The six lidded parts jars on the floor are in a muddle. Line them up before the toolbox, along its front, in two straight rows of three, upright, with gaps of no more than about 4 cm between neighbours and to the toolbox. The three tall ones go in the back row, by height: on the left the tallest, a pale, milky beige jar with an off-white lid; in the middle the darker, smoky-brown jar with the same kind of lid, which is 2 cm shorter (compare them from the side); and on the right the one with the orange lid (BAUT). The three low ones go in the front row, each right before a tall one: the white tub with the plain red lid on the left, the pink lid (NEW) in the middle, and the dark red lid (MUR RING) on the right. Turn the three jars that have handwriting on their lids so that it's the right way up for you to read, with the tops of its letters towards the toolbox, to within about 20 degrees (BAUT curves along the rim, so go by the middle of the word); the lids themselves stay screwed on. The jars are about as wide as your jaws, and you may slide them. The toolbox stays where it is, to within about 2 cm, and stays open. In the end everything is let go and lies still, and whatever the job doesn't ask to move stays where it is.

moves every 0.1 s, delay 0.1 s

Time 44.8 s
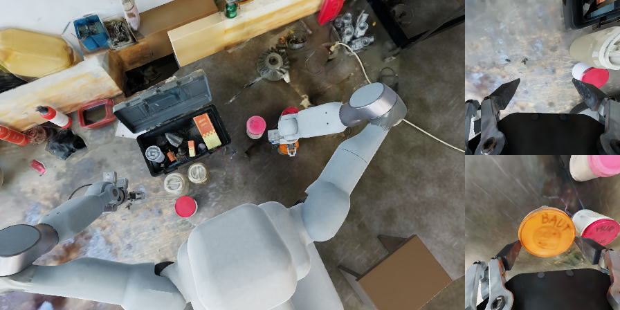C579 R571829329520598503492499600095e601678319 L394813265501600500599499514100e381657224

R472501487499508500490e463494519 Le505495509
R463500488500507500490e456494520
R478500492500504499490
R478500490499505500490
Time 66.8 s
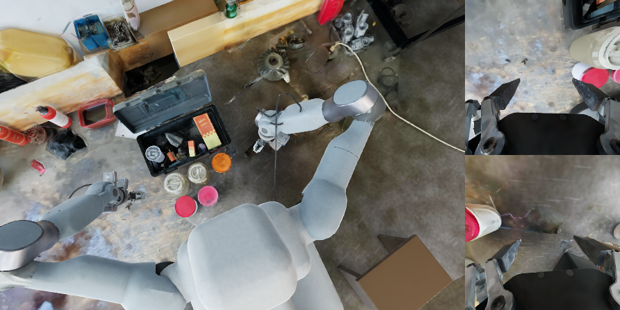C579 R543831334499600500440499420101e596685323 L394813265501600500599499514100e382656226

R517502520
R518502520501498499500e490488504
R520503523500495500500e487487505
R527502533501494499500
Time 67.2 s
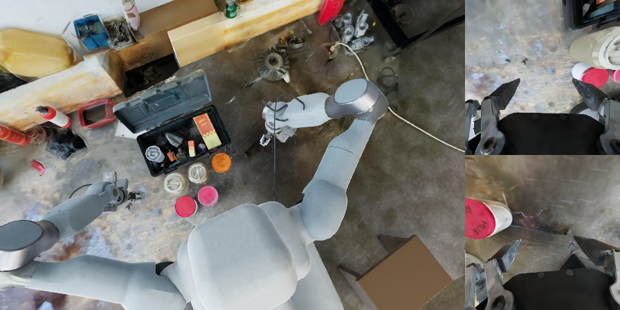C579 R550832342499600499446499416101e595682323 L394813265501600500599499514100e382656226

R519502522
R517502521501498499500
R519503524500495500500e487495505
R525504532500495500500e485496506
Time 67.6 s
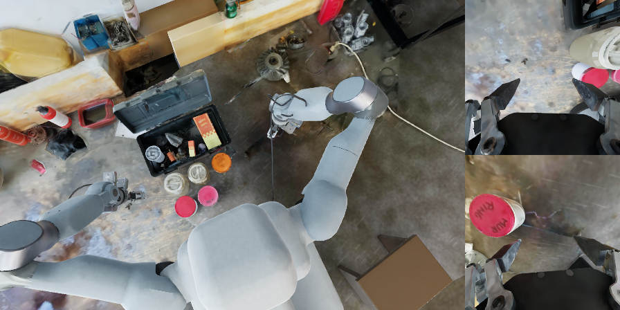C579 R557833351499600499451499413101e593680323 L394813265501600500599499514100e382656226

R519502523501497499500
R519503522501497499500
R518504521500495500500
R522504526501496499500
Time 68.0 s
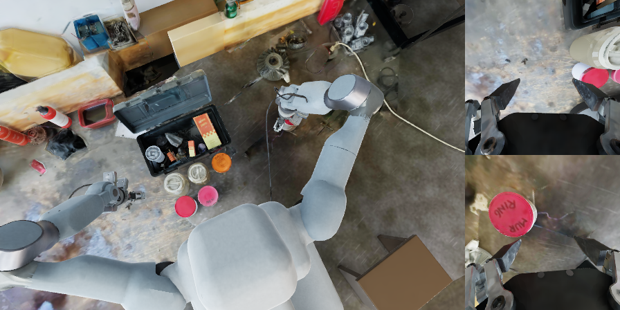C579 R565834360499600500456499410101e590680325 L394813265501600500599499514100e382656226

R518504520500497499500
R509503511
R508502509501498499500
R507502509
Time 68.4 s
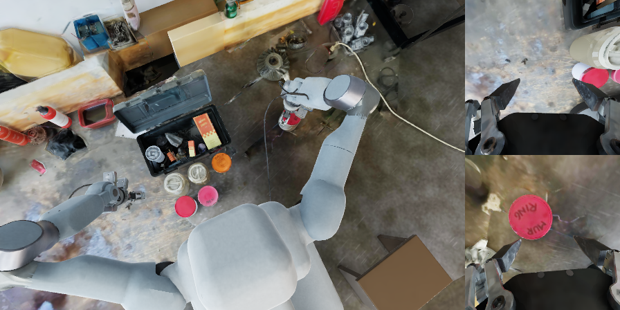C579 R570835366500600500460500409101e589681326 L394813265501600500599499514100e382656226

R509503509500498500500
R507503508
R507502506
R505502506500499500500
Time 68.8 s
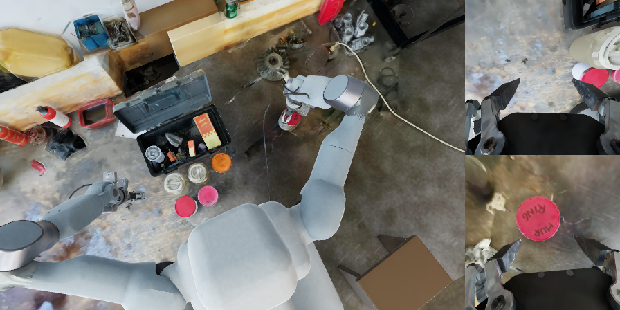C579 R573835369500600500461500408101e588683326 L394813265501600500599499514100e382656226

R505502506
R505502506500498500500
R504501504
R502501502
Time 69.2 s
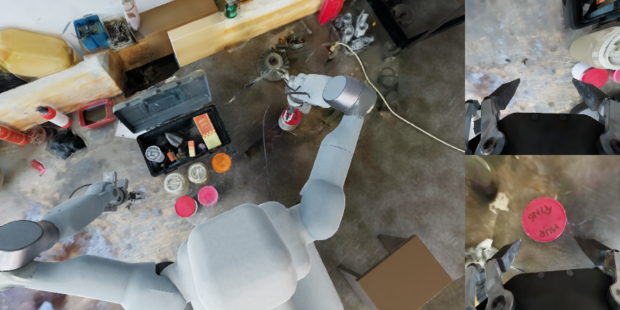C579 R574836372500600501463500407101e588683326 L394813265501600500599499514100e382656226

hold
hold
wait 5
R502506500
R503512501
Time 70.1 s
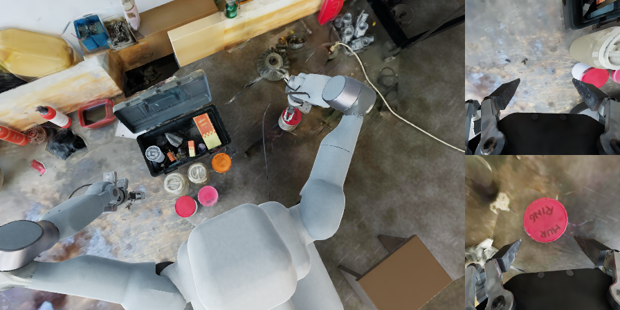C579 R575837372500600501463500407101e587685326 L394813265501600500599499514100e382656226

R502514500
R499512501
R498512501
R498513501
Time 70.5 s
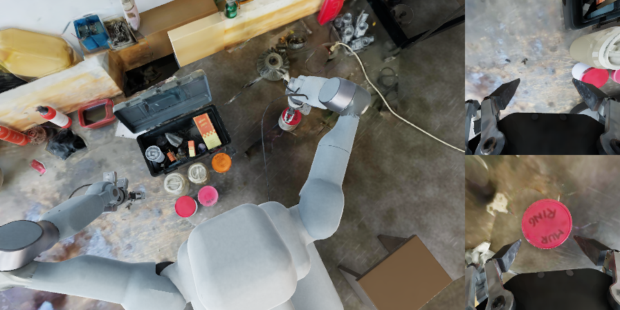C579 R576842372500600500463500407101e586688327 L394813265501600500599499514100e382656226

R504509499
R510505497
R509502498
R506501498
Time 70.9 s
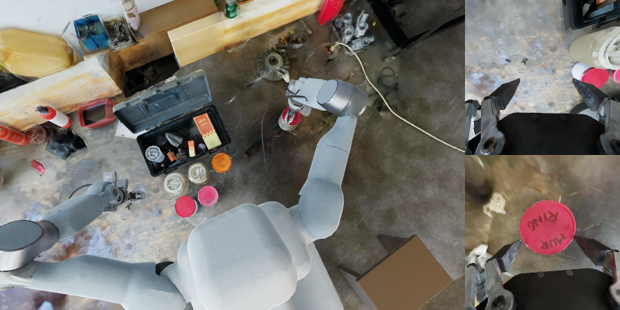C579 R578845371500600500463500407101e586691327 L394813265501600500599499514100e382656226

R502500499500500500470
R501500500500500500470
R502500501500500500476
R502500501500500500476
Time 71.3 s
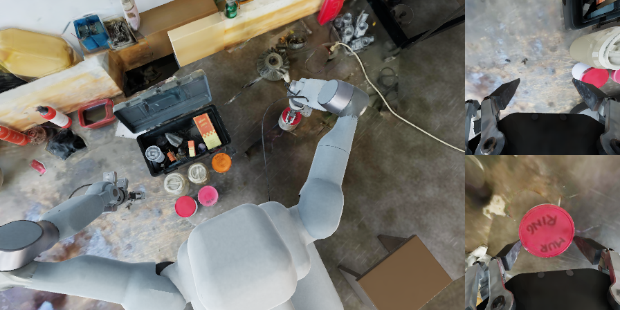C579 R578845371499600500463500407096e586691327 L394813265501600500599499514100e382656226

R502500501500500499476
R501496501
R501493501
R500483501
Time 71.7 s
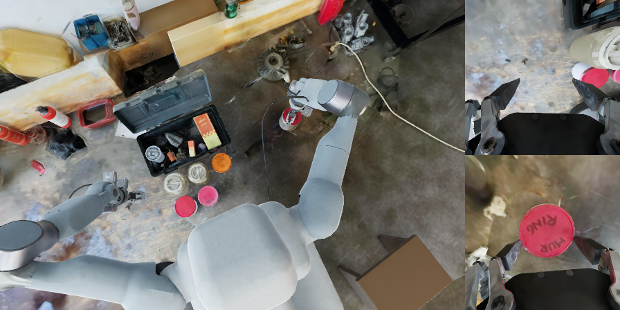C579 R579844370501600500463500407096e587689327 L394813265501600500599499514100e382656226

R498475502
R498482502
R496493501
R498498499
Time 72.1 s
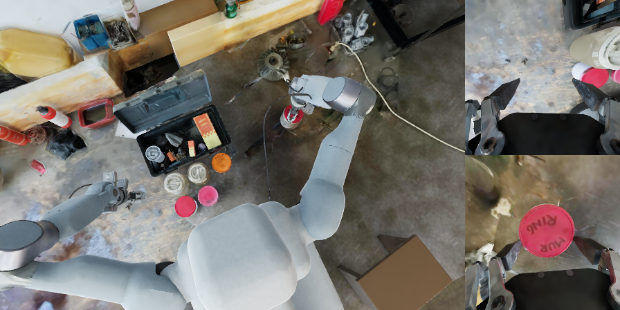C579 R579838371501600500463500407096e588685326 L394813265501600500599499514100e382656226

hold
R499498501
R499498501
hold
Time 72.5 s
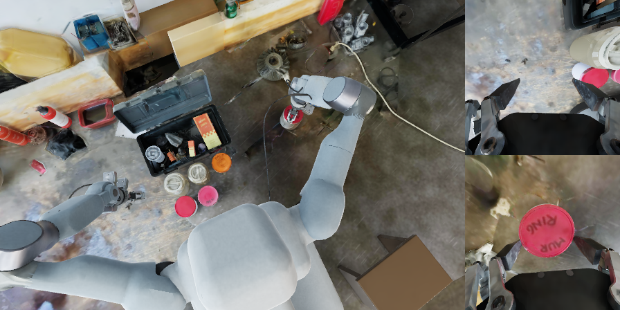C579 R579838371500600500463500407096e589685326 L394813265501600500599499514100e382656226

hold
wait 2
R490500489500505500490
R481500477500509500490
R478501476499507502490
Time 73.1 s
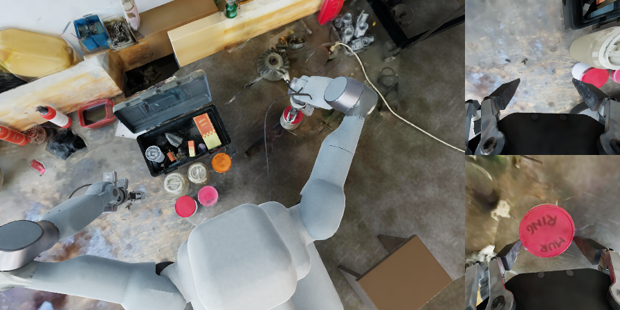C579 R576838367502600500457501410096e590684325 L394813265501600500599499514100e382656226

R478500476500507502490
R478500475501509500490
R472500468499510501490
R477500476499507502490
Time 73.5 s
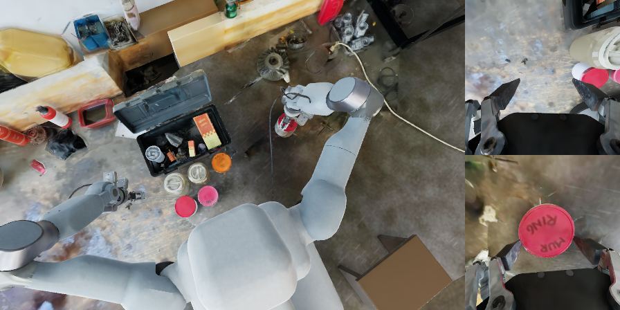C579 R568838357501600500445501416096e593683324 L394813265501600500599499514100e382656226

R480499478500507501490
R479499475500509500490
R473500468499509501490
R480500477499506501490
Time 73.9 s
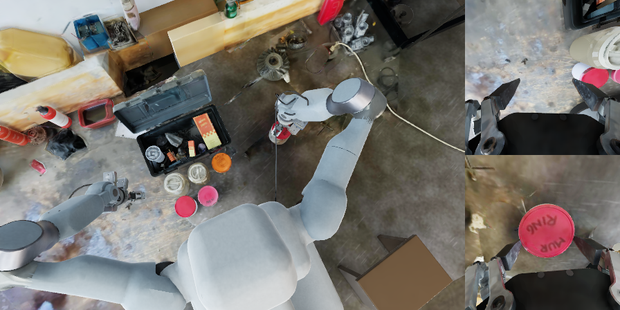C579 R560838348501600501435501424096e594683323 L394813265501600500599499514100e382656226

R481501475499507501490e495500502
R479501473500510500490e494501503
R475501467499509500490
R481501476499506501490
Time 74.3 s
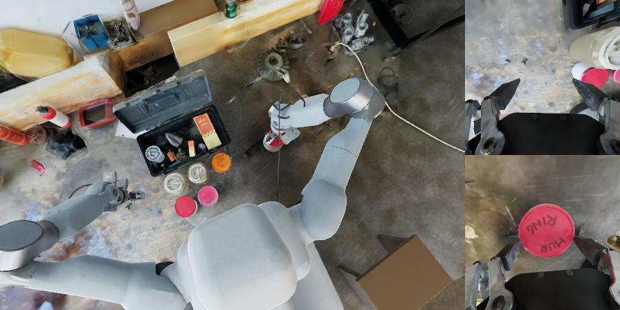C579 R553838338501600500426501433096e593684324 L394813265501600500599499514100e382656226

R480500476500506501490
R478500474500509500490
R473501466499509501490
R480501476499506501490
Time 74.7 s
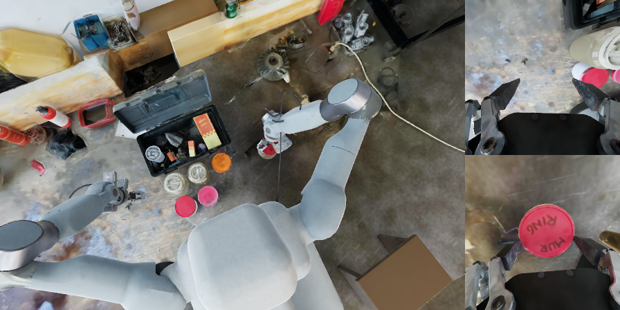C579 R545838329501600501418501442096e592686325 L394813265501600500599499514100e382656226

R482500475499506501490
R479500473500509500490
R474500465499510501490
R480501474499506501490e498514501
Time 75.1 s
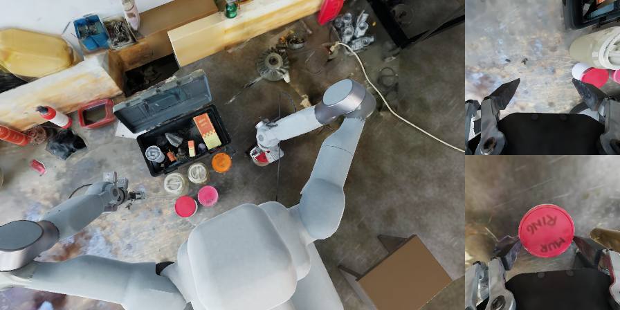C579 R537838319500600501412501453096e590689326 L394813265501600500599499514100e382656226

R482501475499506500490e498515500
R479501473500510500490
R474500466499510501490
R481500474499506501490
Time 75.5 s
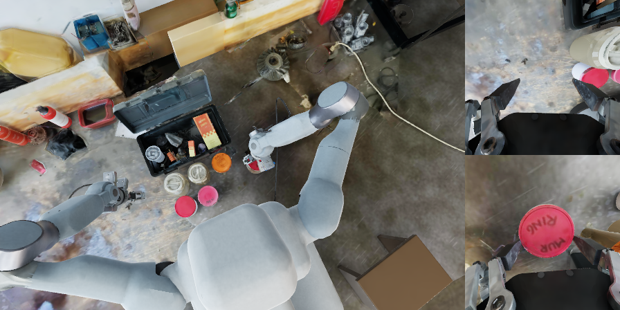C579 R530838309501600501406501465096e587695326 L394813265501600500599499514100e382656226

R482500474499506501490
R480500472500509500490
R475500465499510501490
R481500473499507501490e491519500
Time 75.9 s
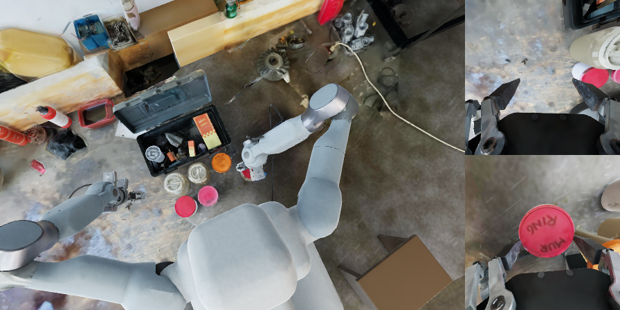C579 R522838300500600501403500477096e582701327 L394813265501600500599499514100e382656226

R481500476499507500490
R476500475499509500490
R469500470499509501490
R479500478499507501490
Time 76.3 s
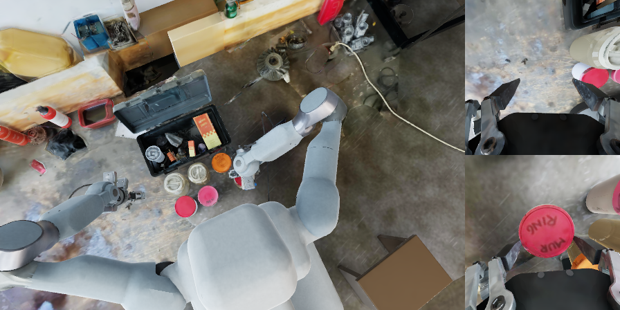C579 R513838291500600501401501489096e576708328 L394813265501600500599499514100e382656226

R477500481499507500490
R472501482500509500490
R469500483499507501490e485525495
R481505489499505500490e494523493
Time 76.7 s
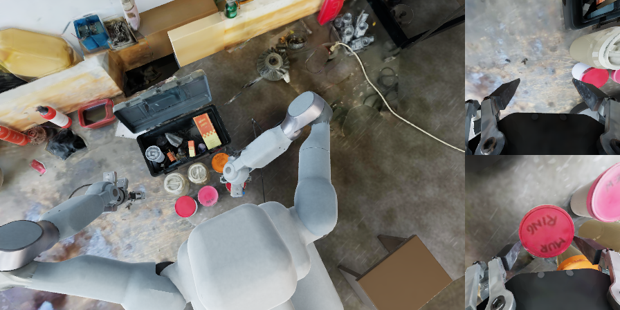C579 R504838285500600500400500499096e568715327 L394813265501600500599499514100e382656226

R486511493500505500490
R491513494
R496513496
R499509498
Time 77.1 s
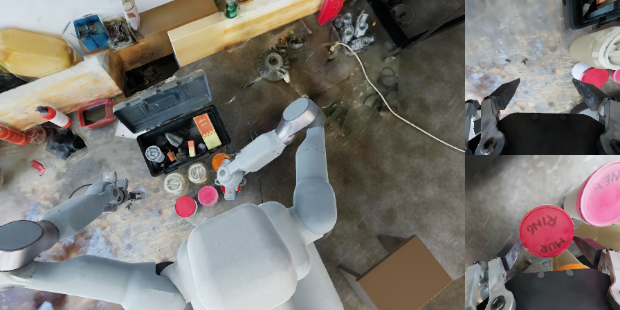C579 R500843284500600501400500503096e566721325 L394813265501600500599499514100e382656226

R500506498e506510495
R500503497499500500514e506508496
R500502496499501500507
R499500498499500500505
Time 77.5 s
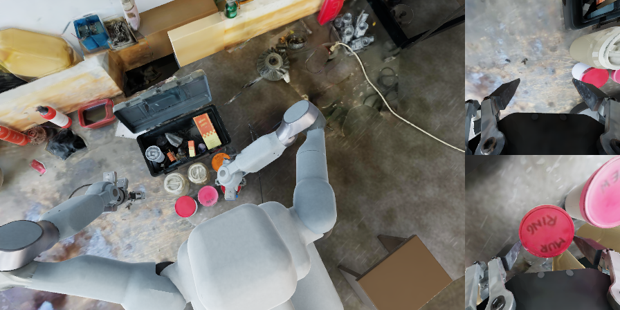C579 R500844284501600500400501503099e567724324 L394813265501600500599499514100e382656226

R499500498
hold
hold
hold
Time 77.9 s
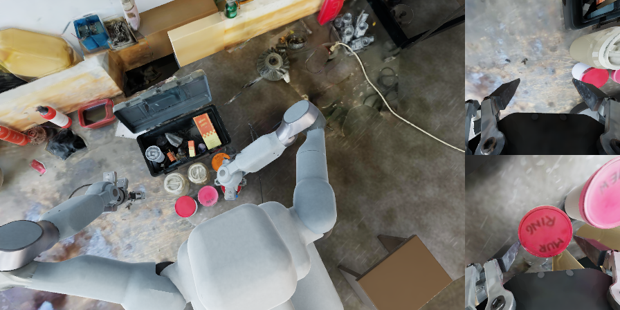C579 R500844283501600500400501503101e567723324 L394813265501600500599499514100e382656226

R500497502
R500493505
R500480506
R499469504
R498478501e510494501
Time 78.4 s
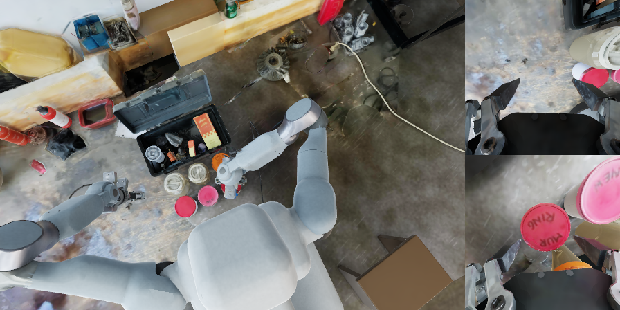C579 R500838285501600500400501503101e569721325 L394813265501600500599499514100e382656226

R499491500e508501498
R502500498
hold
hold
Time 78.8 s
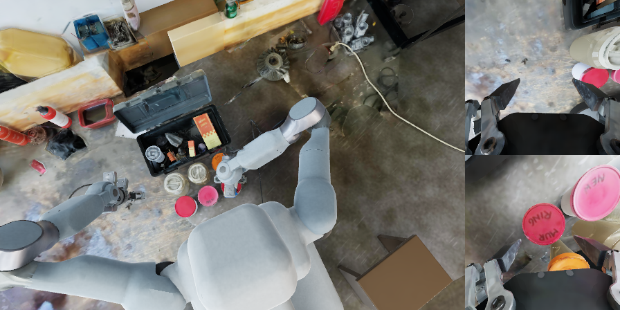C579 R500835285500600500400500503101e573718325 L394813265501600500599499514100e382656226

hold
R511487505
R522473509
R530466515
R534466515e550473492
R539469516e555474485
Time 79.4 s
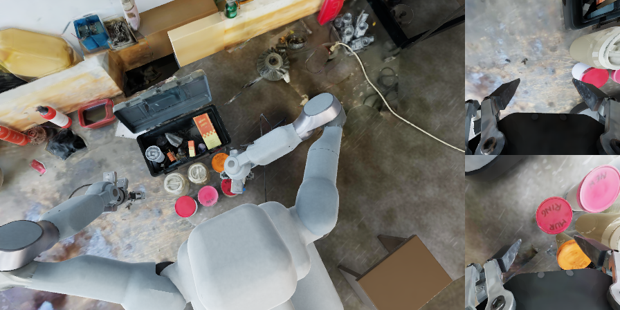C579 R512824290501600500400501503101e586710323 L394813265501600500599499514100e382656226

R538470517
R534475516
R531480514
R527484511
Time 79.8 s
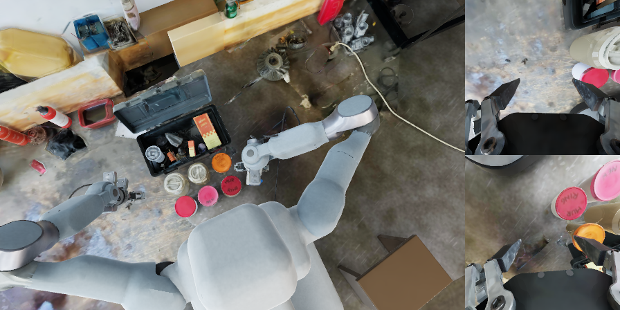C579 R526814296500600499400500503101e605701316 L394813265501600500599499514100e382656226

R527485512
R526487512
R523490511e529492475
R518492508e523495478
